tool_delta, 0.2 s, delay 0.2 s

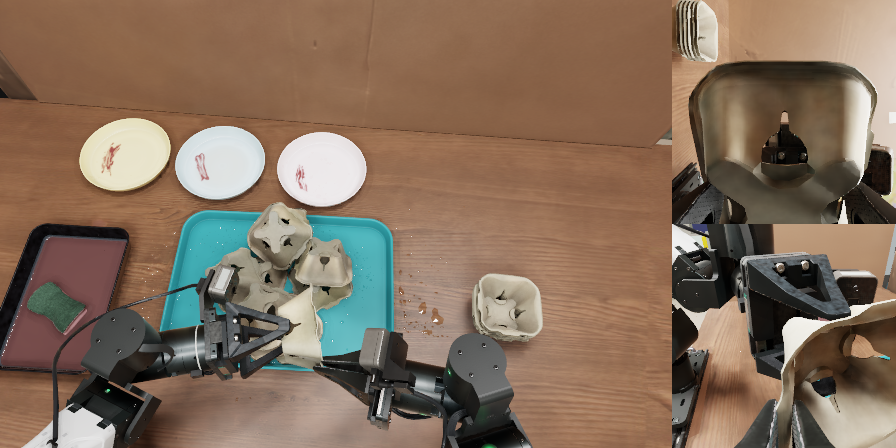R -2 604 127, -96 13 23, 24 4 97, 8. L -55 607 167, 99 0 17, -1 -100 4, 58. Camera 847, 2 88 47, 100 -2 0

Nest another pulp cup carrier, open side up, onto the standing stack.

R492511481491495497492 L523493474508514488528
